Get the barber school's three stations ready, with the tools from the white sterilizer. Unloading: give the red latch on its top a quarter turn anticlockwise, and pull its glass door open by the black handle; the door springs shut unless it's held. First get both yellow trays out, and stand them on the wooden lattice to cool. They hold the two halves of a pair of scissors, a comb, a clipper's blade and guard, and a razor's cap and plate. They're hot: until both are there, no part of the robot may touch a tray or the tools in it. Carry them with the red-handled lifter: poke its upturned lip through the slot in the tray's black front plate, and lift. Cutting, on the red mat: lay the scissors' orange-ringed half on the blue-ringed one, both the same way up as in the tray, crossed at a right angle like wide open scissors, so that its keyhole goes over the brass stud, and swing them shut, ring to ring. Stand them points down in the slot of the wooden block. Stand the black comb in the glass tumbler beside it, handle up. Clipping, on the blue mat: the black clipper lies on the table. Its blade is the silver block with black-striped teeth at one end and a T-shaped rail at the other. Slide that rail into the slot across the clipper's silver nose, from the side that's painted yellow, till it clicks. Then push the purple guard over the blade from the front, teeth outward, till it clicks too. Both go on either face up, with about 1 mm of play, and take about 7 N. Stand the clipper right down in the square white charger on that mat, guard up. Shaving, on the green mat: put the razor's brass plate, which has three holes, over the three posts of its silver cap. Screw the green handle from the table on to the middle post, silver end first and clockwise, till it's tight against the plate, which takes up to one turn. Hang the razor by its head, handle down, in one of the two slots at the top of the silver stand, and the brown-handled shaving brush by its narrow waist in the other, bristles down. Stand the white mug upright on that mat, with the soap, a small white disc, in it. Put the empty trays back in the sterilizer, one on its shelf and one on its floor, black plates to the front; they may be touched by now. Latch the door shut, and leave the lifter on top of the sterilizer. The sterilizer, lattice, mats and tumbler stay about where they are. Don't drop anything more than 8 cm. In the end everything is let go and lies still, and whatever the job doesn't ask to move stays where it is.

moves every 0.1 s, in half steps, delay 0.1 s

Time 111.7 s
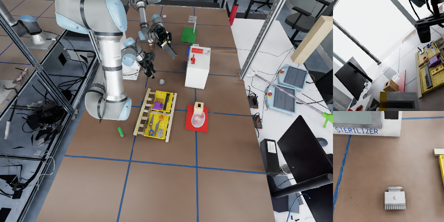C555 R478731502549587495490500401060 L504692534529521406429571494043

hold
hold
hold
hold
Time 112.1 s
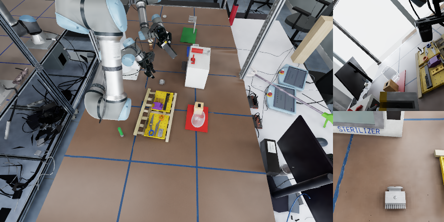C555 R478731502549587495492499400060 L504692534529521407429571494043

R510506499500500500493
R520516498500500500493
R542540498500500500493
R560564494
R566576494
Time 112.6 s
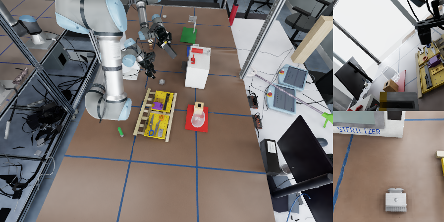C555 R480733502550587496492499400055 L504692534529521407429571494043

R566580494
R556572495
R546562496
R534548497
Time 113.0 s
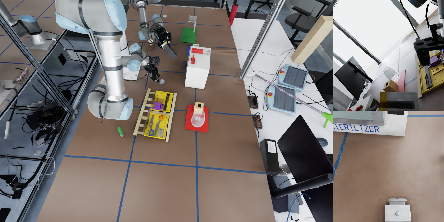C555 R488741501550587496492499400053 L504692534529521407429571494043

R524536496
R516526496
R512520497
R508512497
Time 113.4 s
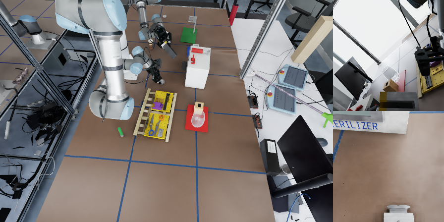C555 R491746501550587496492499400053 L504692534529521407429571494043

R506508497
R504504500
R502504500
hold
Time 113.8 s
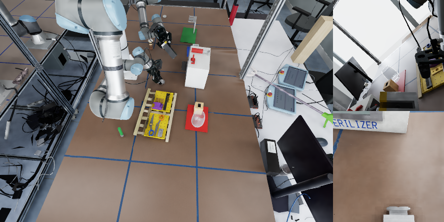C555 R491747501550587496492499400053 L504692534529521407429571494043

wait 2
R502502498500500500460
R502500498500500500460
R502500498500500500460
hold
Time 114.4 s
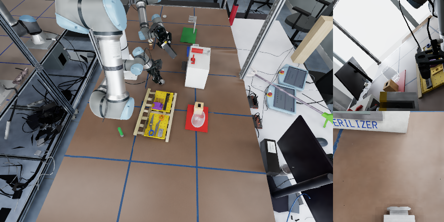C555 R491747501550587496492499400048 L504692534529521407429571494043

R502500498500500500460
R500500498500500500460
R500484498500500500460
R500470498
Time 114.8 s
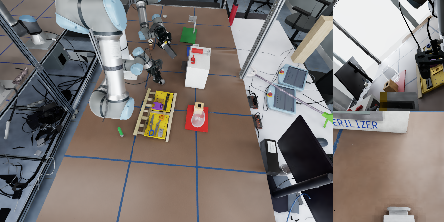C555 R492747501550587496492499400043 L504692534529521407429571494043

R503424506506504499490
R505386512510506499490
R508344525522514498490
R512314537532522495490
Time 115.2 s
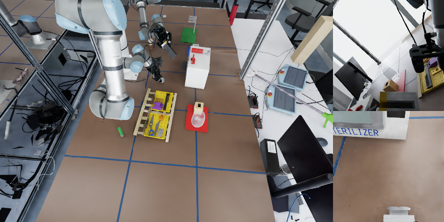C555 R492740502550587497491501400043 L504692534529521407429571494043

R514294547542528494490
R517282553548532495490
R522278560554534495490
R522276564560536496490
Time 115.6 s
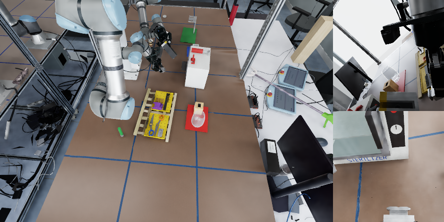C555 R493717507551586505481517403043 L504692534529521407429571494043

R525278574568540500490
R528280582577544503490
R531288595589550508490
R534296607602556512490
